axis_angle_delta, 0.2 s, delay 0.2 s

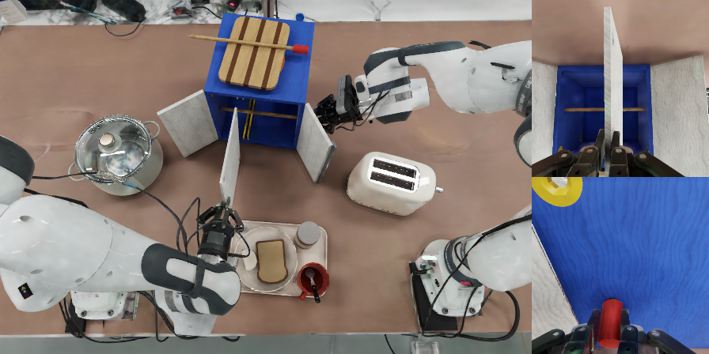R 447 -119 135, 12 81 -57, 99 -15 0, 23. L 158 139 176, 95 -14 -29, 15 99 0, 6. Camera -89 23 1036, 35 0 -94, -1 -100 0

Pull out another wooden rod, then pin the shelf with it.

right position: -0.5 -2.8 0.0; rotation: -0.95 0.07 0.31 0.2; gripper: 0.0
left position: 0.0 0.0 0.0; gripper: 0.0
